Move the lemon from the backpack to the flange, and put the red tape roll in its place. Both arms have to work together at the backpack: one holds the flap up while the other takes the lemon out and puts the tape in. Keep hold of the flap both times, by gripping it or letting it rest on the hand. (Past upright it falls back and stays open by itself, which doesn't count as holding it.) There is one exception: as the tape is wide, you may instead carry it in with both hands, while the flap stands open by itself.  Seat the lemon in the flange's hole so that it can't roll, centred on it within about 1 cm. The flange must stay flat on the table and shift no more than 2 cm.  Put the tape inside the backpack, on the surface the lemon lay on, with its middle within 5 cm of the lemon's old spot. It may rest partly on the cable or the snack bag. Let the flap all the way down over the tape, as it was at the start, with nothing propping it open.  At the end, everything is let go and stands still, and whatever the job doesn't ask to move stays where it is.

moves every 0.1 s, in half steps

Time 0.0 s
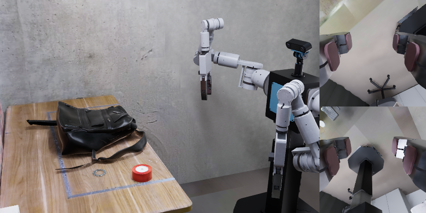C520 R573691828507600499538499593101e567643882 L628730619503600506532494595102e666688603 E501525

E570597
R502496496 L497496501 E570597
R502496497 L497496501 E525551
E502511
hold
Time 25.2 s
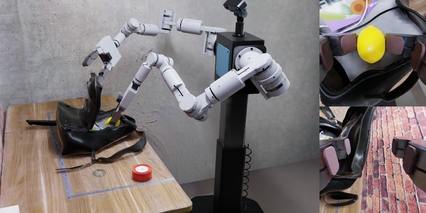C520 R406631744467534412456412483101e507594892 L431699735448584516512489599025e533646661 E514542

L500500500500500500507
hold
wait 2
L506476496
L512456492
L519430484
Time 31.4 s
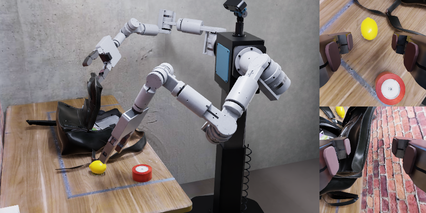C520 R406631745467534412456412483101e507594893 L446693628455585528554500584100e563645590 E514542

L615502449500526500500
L622514448501526498500
L620514447500526500500
L610514452500524500500
L600512456500522500500
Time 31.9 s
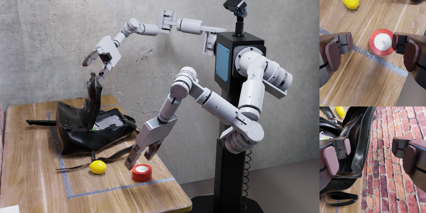C520 R406631744467534412456412483101e507594893 L478695615463584539574500568101e585646578 E514542

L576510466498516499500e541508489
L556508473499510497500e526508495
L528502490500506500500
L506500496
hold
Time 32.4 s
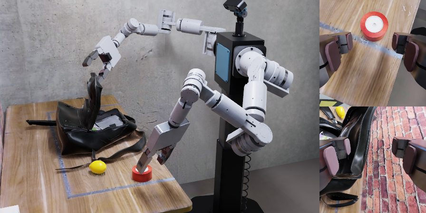C520 R407631744468534412456412483101e507594892 L488697611467585541578500563101e591648577 E514542

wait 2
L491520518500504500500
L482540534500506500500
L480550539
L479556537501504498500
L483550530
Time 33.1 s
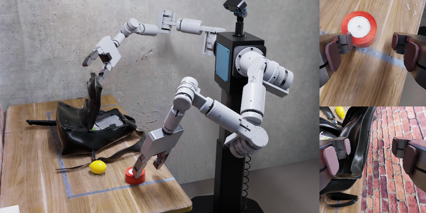C520 R407631744468534411456412483101e506594892 L483707618468585542581501559101e589652580 E514542

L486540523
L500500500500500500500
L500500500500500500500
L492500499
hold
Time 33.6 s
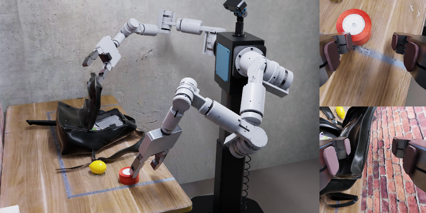C520 R407631743468534411456412483101e506594892 L481707618466584541581503559101e588652580 E514542

hold
hold
L503484493
L507466488
L485466474501494498500
L461472463502488496500
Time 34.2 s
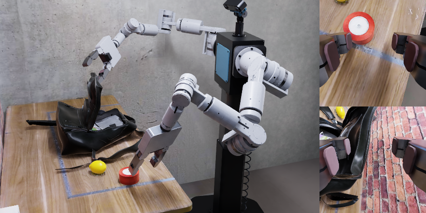C520 R407631743468534411456412483101e506594892 L479701614466585541579502561101e586649580 E514542

L454496475502490496500
L454518490502492496500
L464536509
L474550522
L485544522
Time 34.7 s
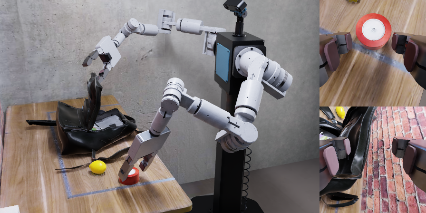C520 R407631744468534411456412483101e507594892 L469708614465585540576500565101e579649582 E514542

L489534517
L494518509
L500504504
hold
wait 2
L500500500500500500470
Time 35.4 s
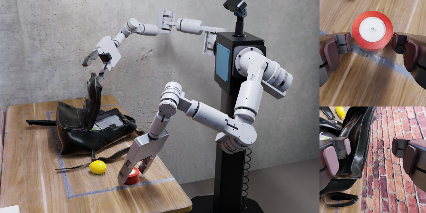C520 R407631744468534412456412483101e507594892 L468711615466585540576500565095e579651583 E514542

L500500500500500500470
L500500500500500500493
hold
hold
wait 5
L496480505
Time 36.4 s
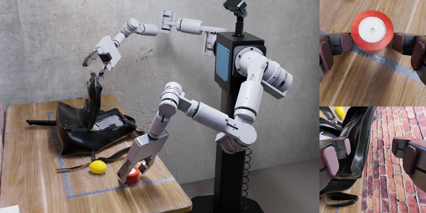C520 R407631744468534412456412483101e507594892 L468711615466585540576500565079e578650583 E514542

L493460508
L488436514
L485418522
L483406543
L481400562499498502500
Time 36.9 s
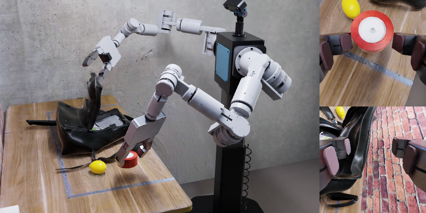C520 R407631744468534411456412483101e507594892 L465692623466585540575499566079e571643584 E514542

L485416585
L487434601499498502500
L492456614499496502500
L496472621499496502500
L497480624500498500500
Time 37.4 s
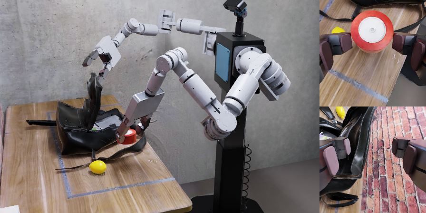C520 R407631744468534411456412483101e507594892 L463679652464585538572500570079e559641593 E514542

L495482623502498501500
L489484623501496503500e447512565
L484486623499494502500e442506573
L476490626500494500500
L472492622500494500500
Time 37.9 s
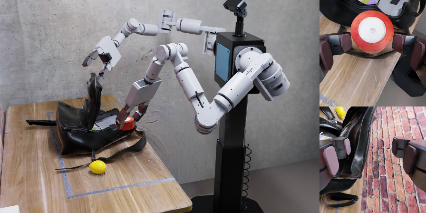C520 R407631744468534411456412483101e507594892 L458676684461585536567500574079e545642610 E514542

L464496619500492500500
L454500617500492500500
L447502612500490500500
L443504608499488502500
L447504597499490502500
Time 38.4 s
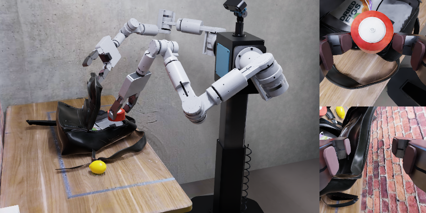C520 R407631744468534412456412483101e507594892 L444677713457585531559500581079e533638633 E514542

L454506585500492500500e476484590
L465504565500494500500e484488576
L474502554501496498500
L486500529
L499498508
